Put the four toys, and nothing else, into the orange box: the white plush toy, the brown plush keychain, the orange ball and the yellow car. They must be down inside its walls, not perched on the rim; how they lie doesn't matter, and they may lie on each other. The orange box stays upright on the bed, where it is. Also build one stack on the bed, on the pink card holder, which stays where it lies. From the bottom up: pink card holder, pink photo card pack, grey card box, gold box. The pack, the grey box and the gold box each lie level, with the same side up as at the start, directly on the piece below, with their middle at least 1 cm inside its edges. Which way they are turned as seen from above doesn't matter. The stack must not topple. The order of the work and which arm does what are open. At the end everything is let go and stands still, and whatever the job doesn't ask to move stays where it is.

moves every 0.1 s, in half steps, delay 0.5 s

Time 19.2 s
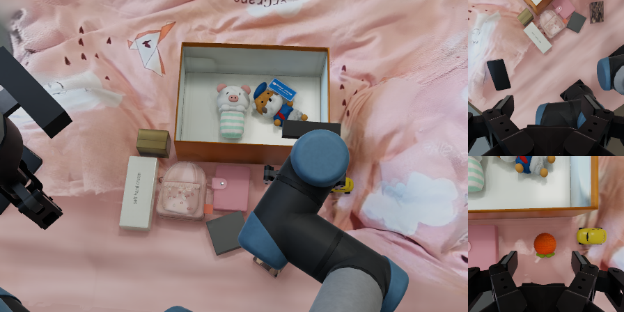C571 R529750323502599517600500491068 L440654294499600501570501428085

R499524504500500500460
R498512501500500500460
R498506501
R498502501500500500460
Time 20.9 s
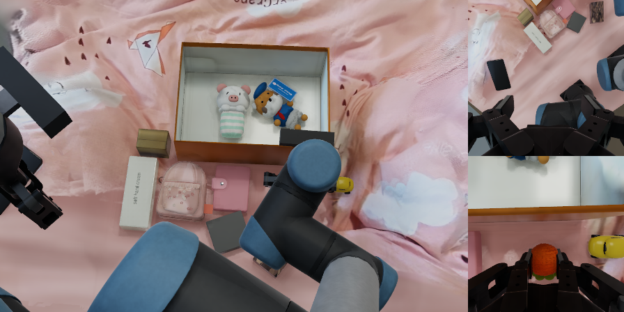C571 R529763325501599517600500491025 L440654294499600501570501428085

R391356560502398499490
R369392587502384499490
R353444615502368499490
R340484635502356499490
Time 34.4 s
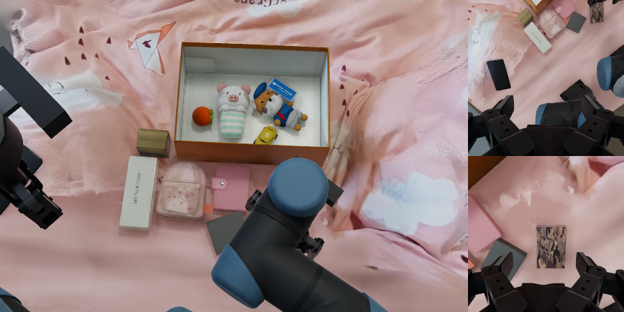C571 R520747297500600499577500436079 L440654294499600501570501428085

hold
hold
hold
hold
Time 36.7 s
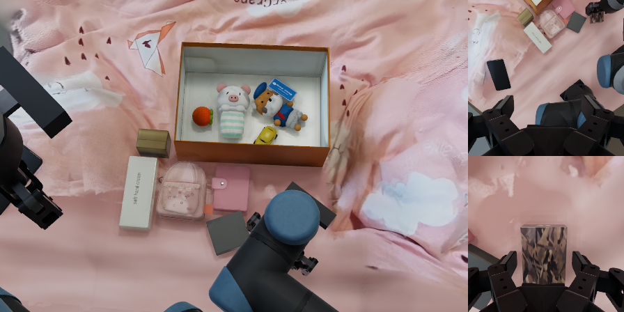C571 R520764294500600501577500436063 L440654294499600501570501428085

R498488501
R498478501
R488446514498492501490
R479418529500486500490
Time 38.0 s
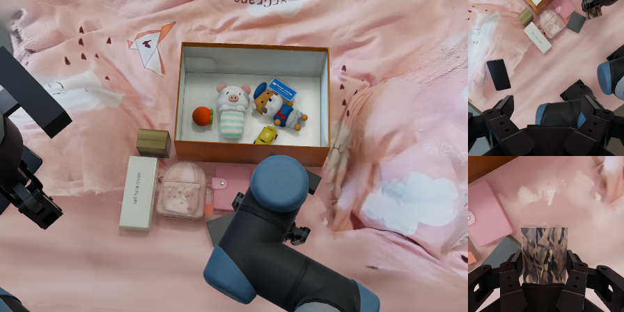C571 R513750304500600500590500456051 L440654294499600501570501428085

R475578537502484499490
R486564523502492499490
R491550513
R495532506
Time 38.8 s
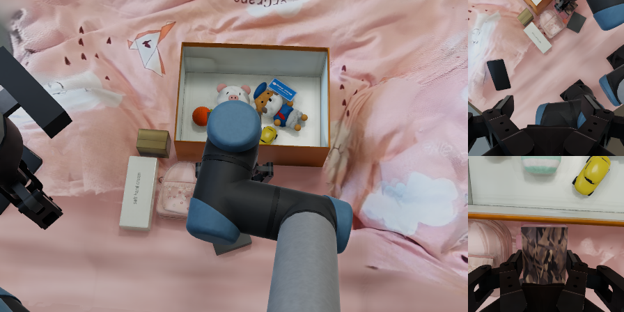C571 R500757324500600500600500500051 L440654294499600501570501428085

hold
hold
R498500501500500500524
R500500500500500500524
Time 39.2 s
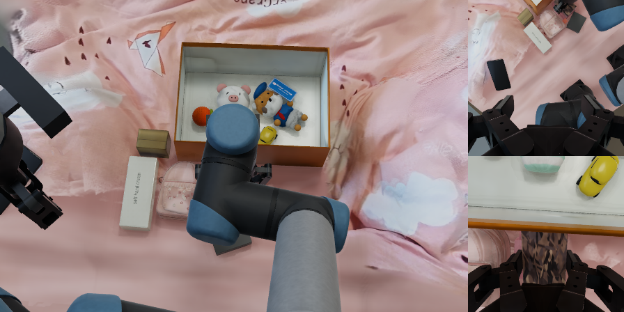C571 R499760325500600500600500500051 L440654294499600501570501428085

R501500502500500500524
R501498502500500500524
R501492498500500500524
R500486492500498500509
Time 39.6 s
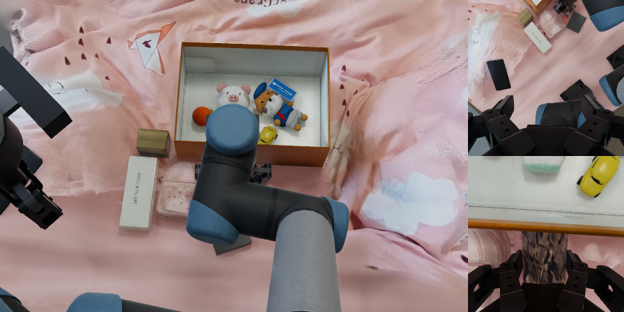C571 R499761325500600500600500500051 L440654294499600501570501428085

R499474467506488500500
R498464444511480501500
R494458410520462504510
R492454383526450505510
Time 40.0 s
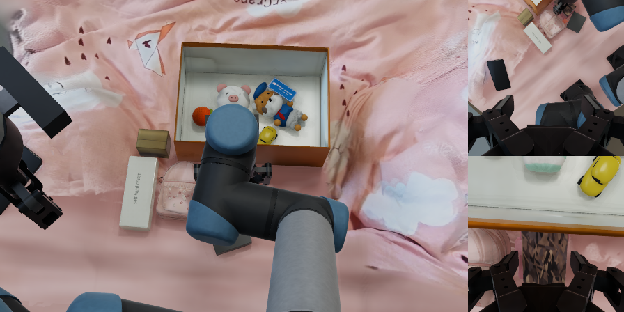C571 R499761325500600500600500501070 L440654294499600501570501428085

R491462379528450504510
R492470381526452505510
R493486408520466503500
R494498431513478502500
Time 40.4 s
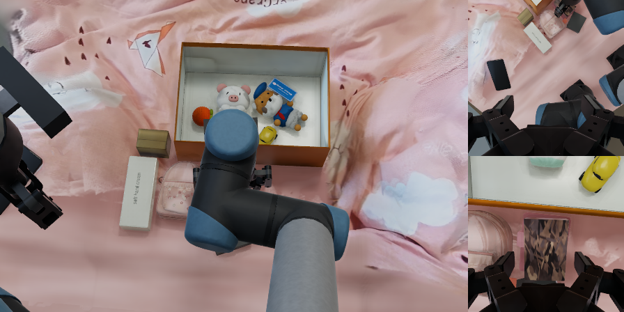C571 R499758322500600502600500505075 L440654294499600501570501428085

R496504457508488500500
R497506476504494501500
R498504488
R500502494
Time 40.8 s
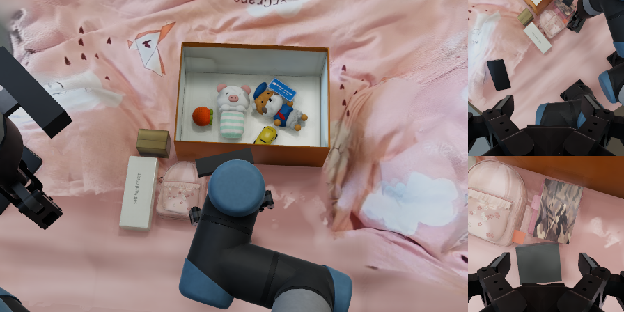C571 R498753308496599512597501524085 L440654294499600501570501428085

hold
hold
hold
hold
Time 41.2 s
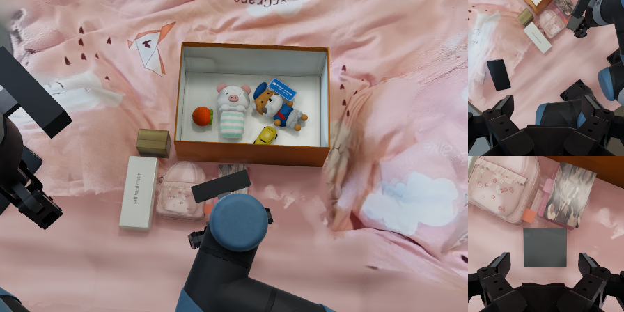C571 R497753301495599516595500531085 L440654294499600501570501428085

hold
hold
hold
R499510502
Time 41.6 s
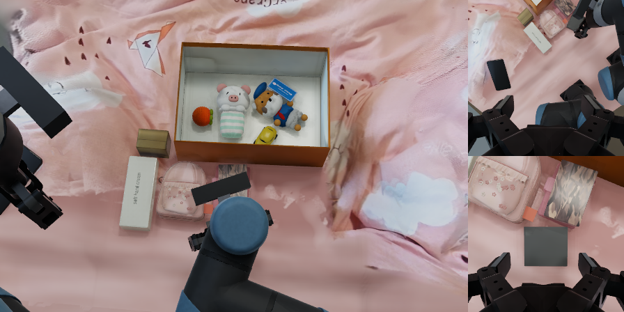C571 R497753301494598516595500532085 L440654294499600501570501428085

R499518504
R498542509
R499562511
R497570511
R497572511
R497562509
R498550507
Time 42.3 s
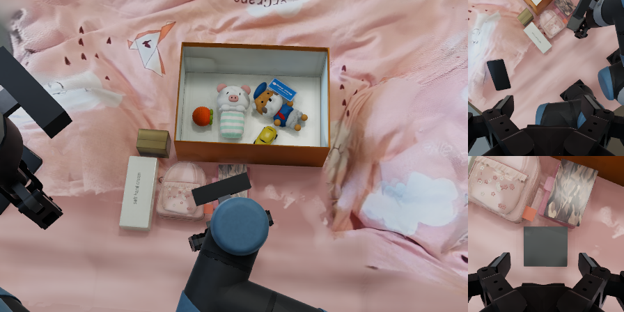C571 R497754301494598517595500532085 L440654294499600501570501428085

R497534505499500498460
R499520502499500498460
R498510501499500498460
R500504500
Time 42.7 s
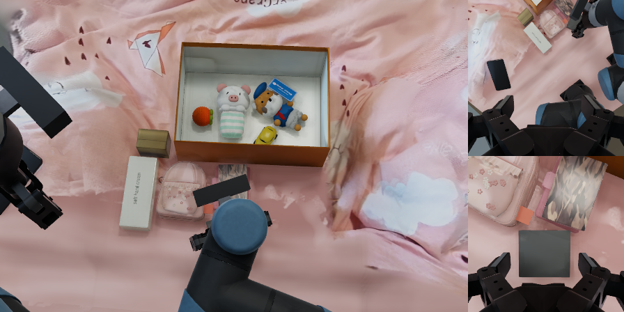C571 R497762303494598517595500532085 L440654294499600501570501428085

R500502500500500500460
R500502500500500500460
R500502500500500500460
R501488496500500500460
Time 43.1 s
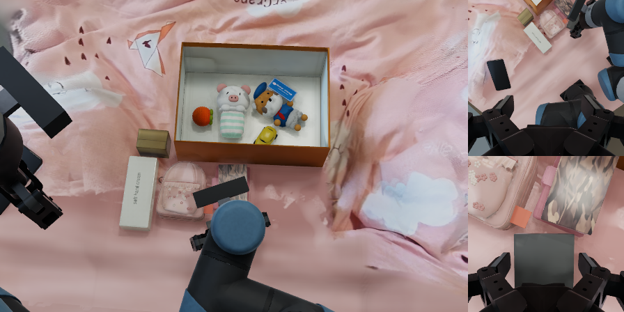C571 R497766303494598516595500532080 L440654294499600501570501428085

R502476493
R507438489
R511406488
R516390504500504500490
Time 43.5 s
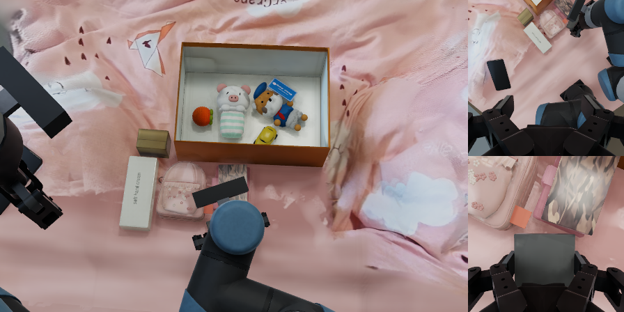C571 R497767303495598516595500532066 L440654294499600501570501428085

R516384518500510500490
R512414553500516500490
R509446585500522500490
R505486609502524499490
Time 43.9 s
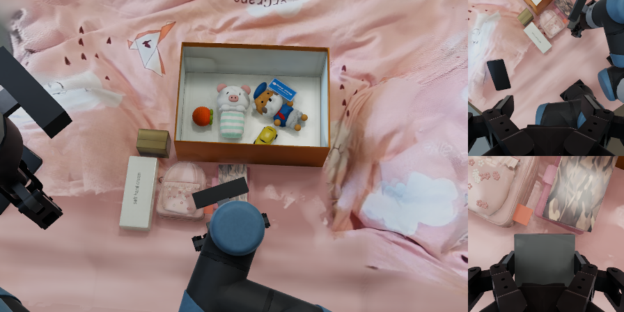C571 R497764302495599516595500532066 L440654294499600501570501428085

R502516627502526499490
R501534615502522499490
R499540601502518499490
R499538573502512499490
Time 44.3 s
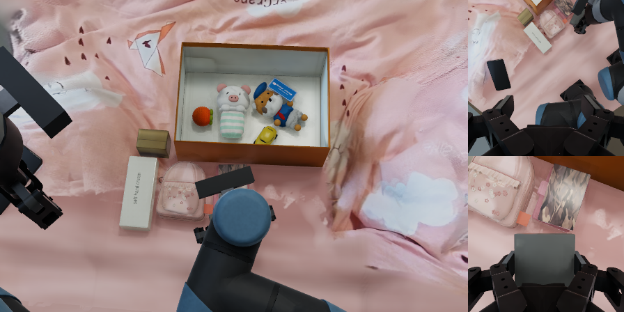C571 R499752304495599516596500528066 L440654294499600501570501428085

R499534552500508500490
R499522532
R499512519
R502506512
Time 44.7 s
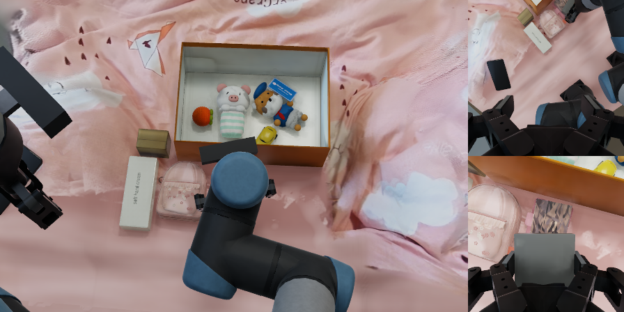C571 R499752316497599516598500520066 L440654294499600501570501428085

R500500508
R502498506
R501498504
hold
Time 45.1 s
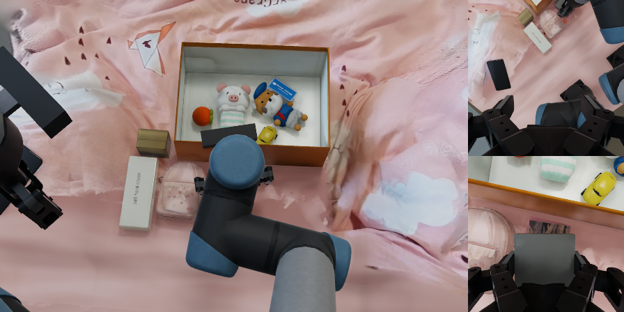C571 R499757324498599516599500515066 L440654294499600501570501428085

hold
hold
hold
R500498500502500501519
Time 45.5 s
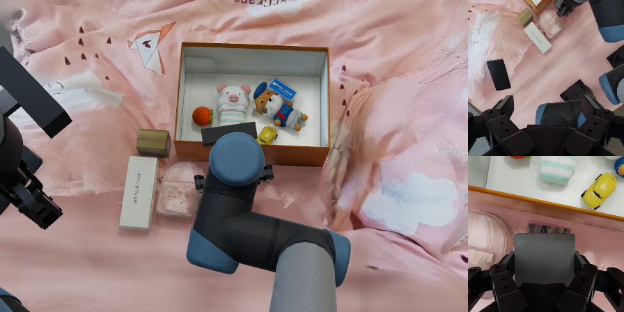C571 R499758325498599516599500514066 L440654294499600501570501428085

R500498500502500501519
R500498500500500500519
R499498498500500500519
R499492496500500500518
R501482496
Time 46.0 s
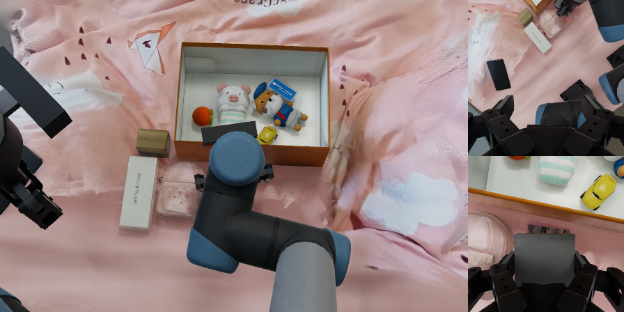C571 R499758325498599516599500514066 L440654294499600501570501428085

R498452492
R497424489
R478388496498484499500
R463362501497466497500
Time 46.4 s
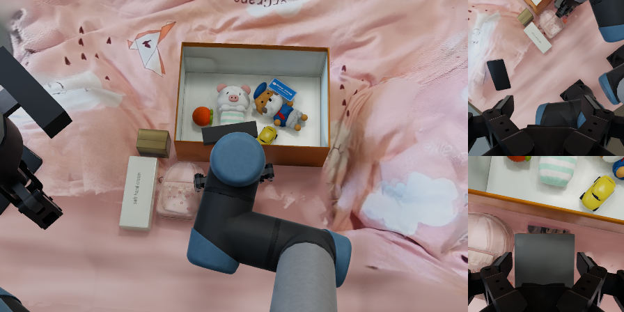C571 R499757325497598517599500514083 L440654294499600501570501428085

R429364521494434493478
R403372537491406490478
R381402554488382487478
R366430567487366485490
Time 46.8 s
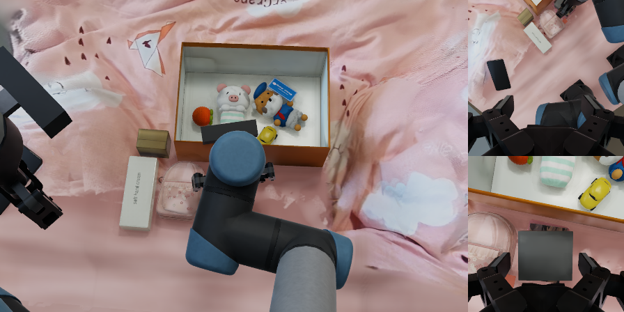C571 R499752325497598517599500514085 L440654294499600501570501428085

R354460577485356486488
R348480585485352486500
R350512586485360486500
R355538587486372488500
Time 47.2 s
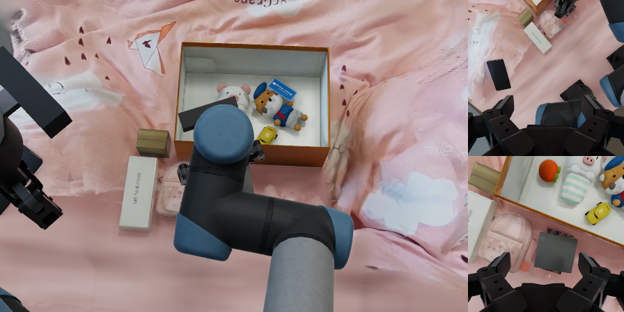C571 R492737327496599514593499537080 L440654294499600501570501428085

R384564574491404490500
R411584560492432494500
R443580540494460495500
R466570527497478497500
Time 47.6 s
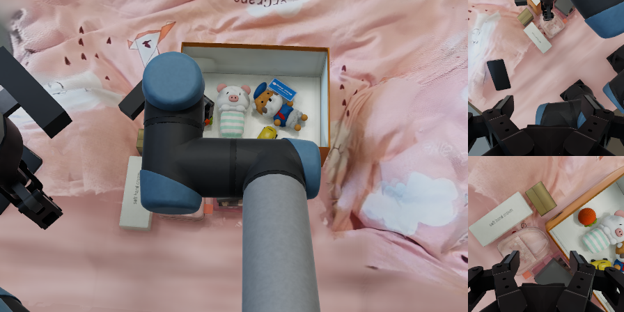C571 R476730336496600506558497582063 L440654294499600501570501428085

R482548516499488498500
R490530509499494498500
R495518506
R497512503
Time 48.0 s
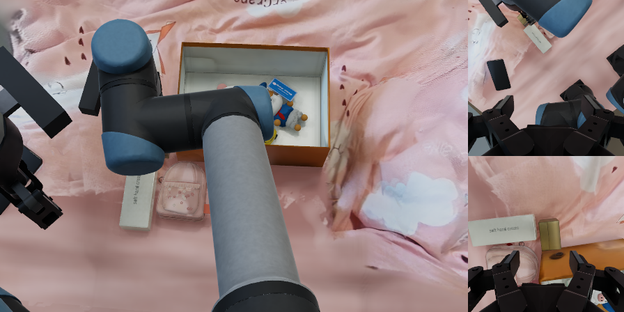C571 R461736345499600501517500598063 L440654294499600501570501428085

R498508501
R498506501
R498504501
hold
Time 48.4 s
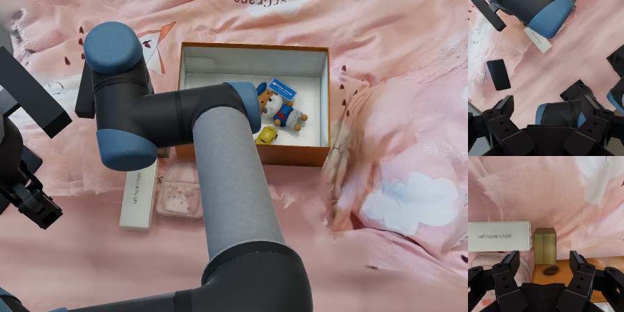C571 R458742347499600500511500599063 L440654294499600501570501428085

hold
hold
hold
hold
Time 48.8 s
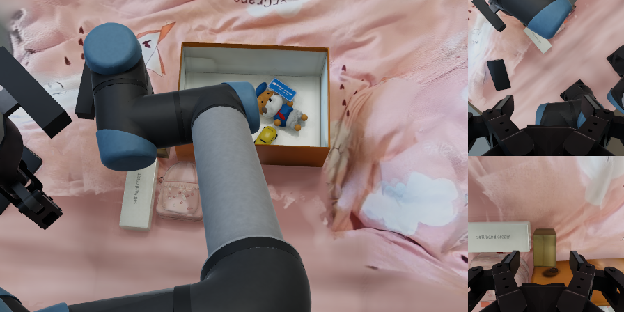C571 R458743347500600500510500599063 L440654294499600501570501428085

R502508499
R502518499
R502544499500498500500
R501568498
R503576497
R503578497
R503566495
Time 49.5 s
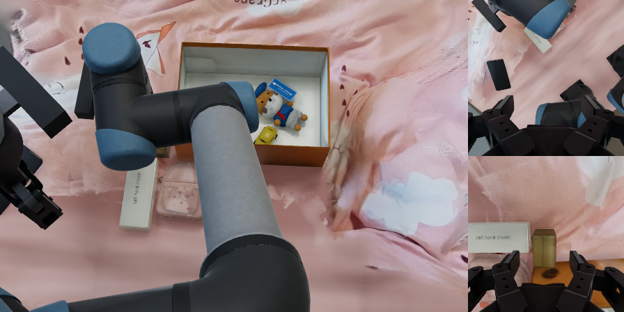C571 R458744348500600500510500600063 L440654294499600501570501428085

R503556495
R503538495500498500460
R503522495500498500460
R503512497500498500460
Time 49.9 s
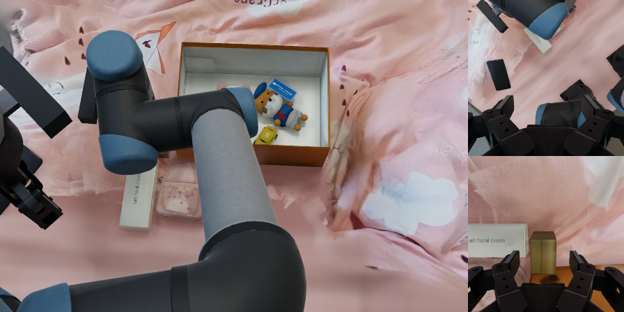C571 R458750348500600500509500600063 L440654294499600501570501428085

R503508497
R503506497498500501460
R503504497498500501460
R503504495498500501464
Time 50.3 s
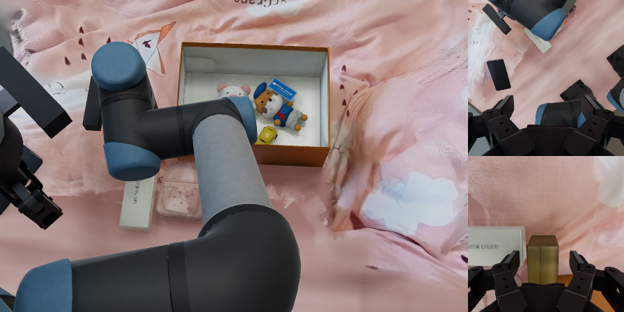C571 R458756348500600500509500600063 L440654294499600501570501428085

R503504495498500501464
R503504495498500501464
R501504496
R501502498
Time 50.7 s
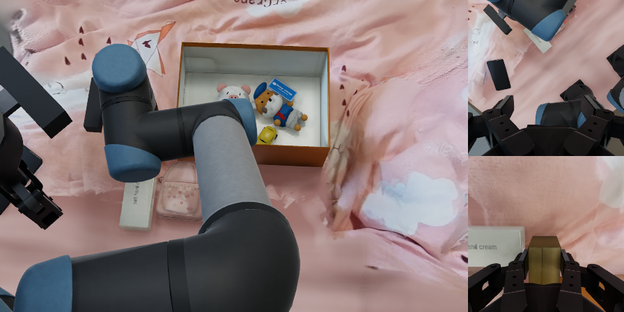C571 R458757348500600500508500600037 L440654294499600501570501428085

hold
R501502498
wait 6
R498488494
R498474492
R494430487
R489390483
R483340478502492499490
R479302473502482499490
R492290465502472499490
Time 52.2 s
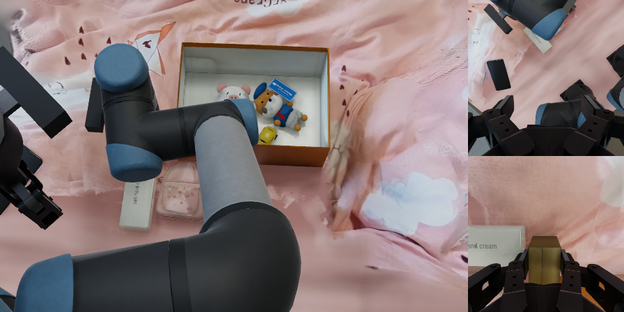C571 R458757348499600500508500600037 L440654294499600501570501428085

R506288458502464499490
R546322444502458499490
R583358436502454501490
R631408423502448501490
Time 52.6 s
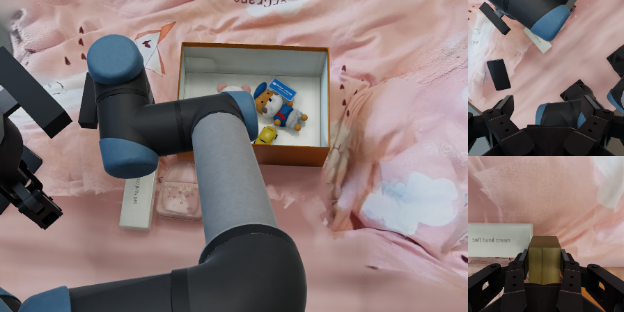C571 R457747345500600499507501600037 L440654294499600501570501428085

R668448414502444501490
R686486411502444499490
R693510411502444499490
R666550425502452499490
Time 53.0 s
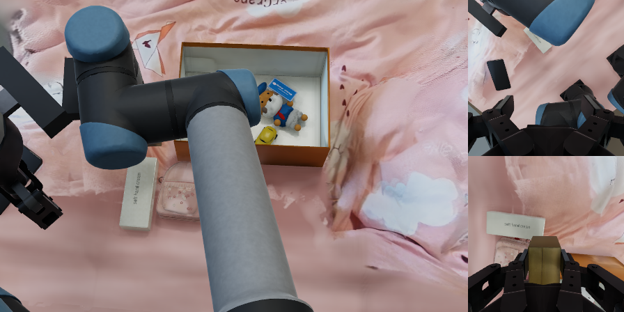C571 R458724341500600499493502600037 L440654294499600501570501428085

R637582440502458499490
R594614464502468499490
R559636482502476499490
R534628494502486499490
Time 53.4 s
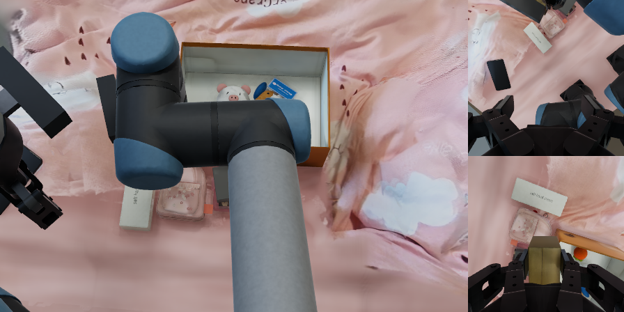C571 R477716331500600499471501596037 L440654294499600501570501428085

R517616501502492499490
R507590502
R503566503
R501542502
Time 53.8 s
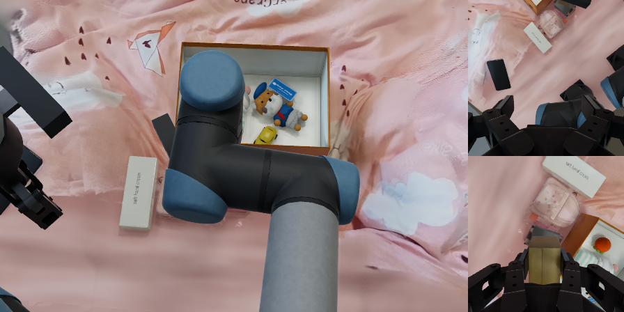C571 R494725324500600499454501589037 L440654294499600501570501428085

R501524502
R501512502
R501504502
hold
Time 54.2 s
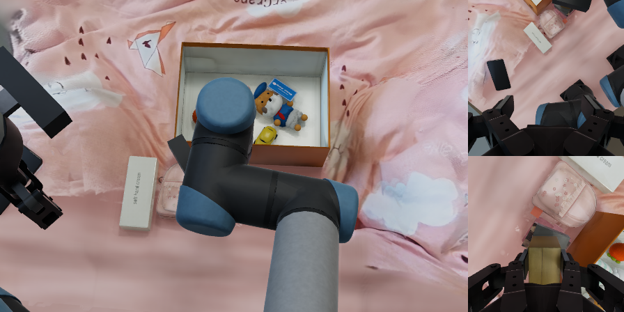C571 R497739324500600500450500587037 L440654294499600501570501428085

hold
hold
hold
R500498500500500500523
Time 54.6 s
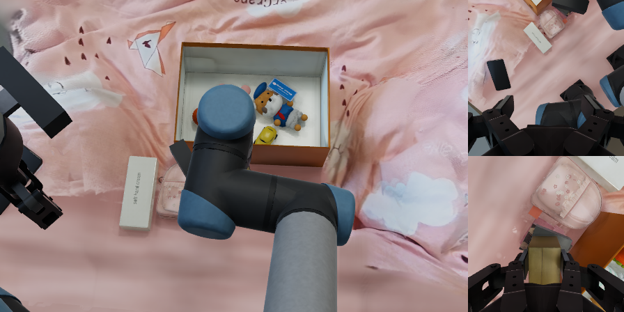C571 R497743324500600500450500587037 L440654294499600501570501428085

R500498500500500500523
R500498500500500500523
R500498500500500500523
R500492500500500500523
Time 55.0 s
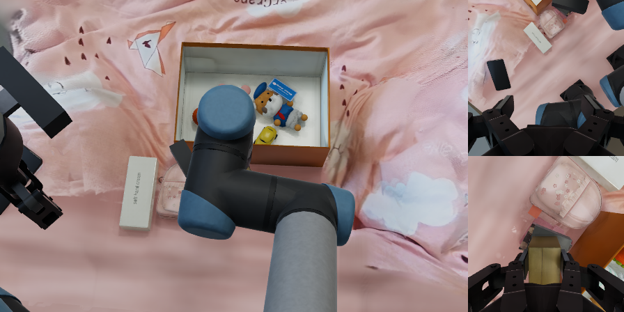C571 R497743324500600500450500587037 L440654294499600501570501428085

R500484500500500500508
R500462500
R501440502
R501424502
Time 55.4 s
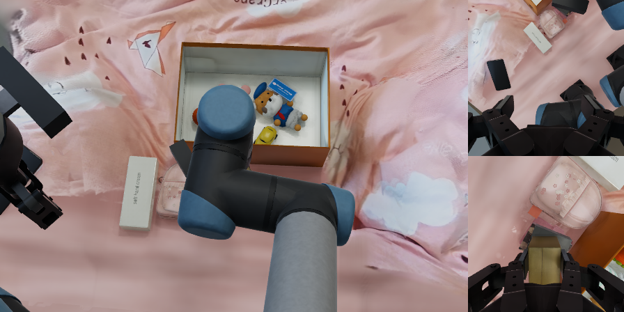C571 R497743324500600500450500587044 L440654294499600501570501428085

R501414502
R501424502
R501436502
R501456502
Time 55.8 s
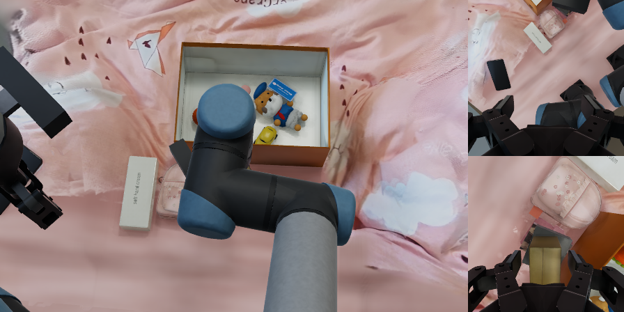C571 R497742323500600500450501587059 L440654294499600501570501428085

R501472502
R501484502
R501492502
R501496502
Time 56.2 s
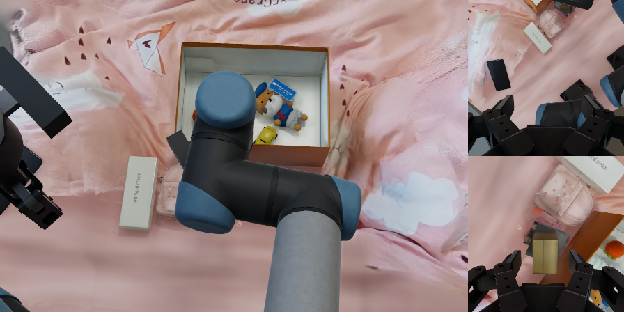C571 R497733323500600499450501587059 L440654294499600501570501428085

hold
hold
hold
hold
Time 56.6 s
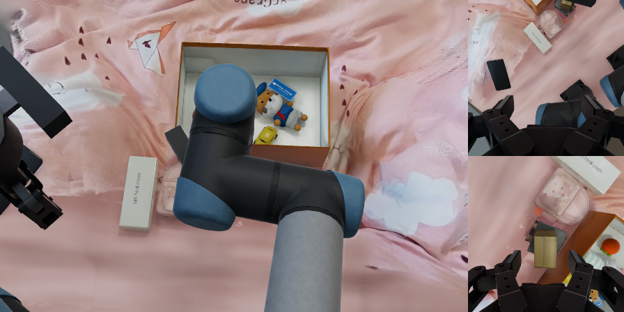C571 R497729323500600500450501587059 L440654294499600501570501428085

hold
hold
hold
hold
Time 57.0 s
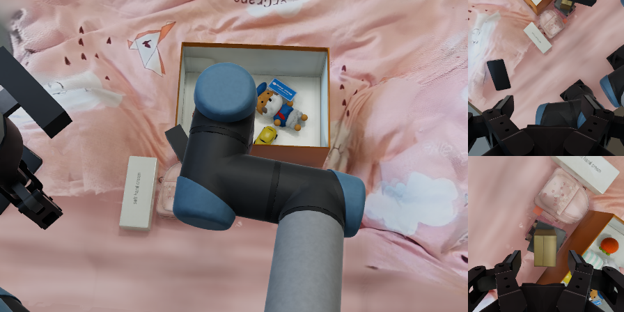C571 R497728324500600500450500587059 L440654294499600501570501428085

hold
hold
hold
hold
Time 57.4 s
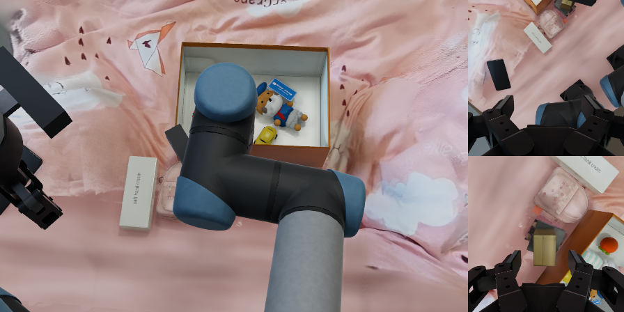C571 R498728324500600500450500587059 L440654294499600501570501428085

hold
hold
hold
hold
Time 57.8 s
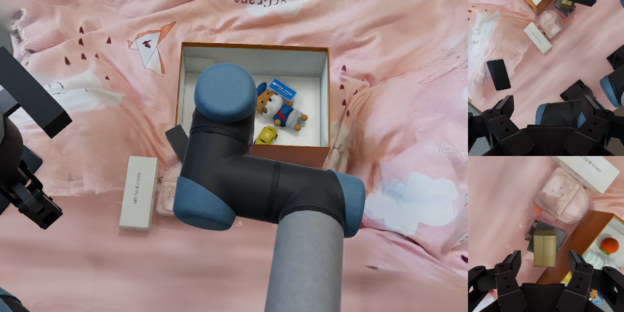C571 R497729324500600500450500587059 L440654294499600501570501428085

done
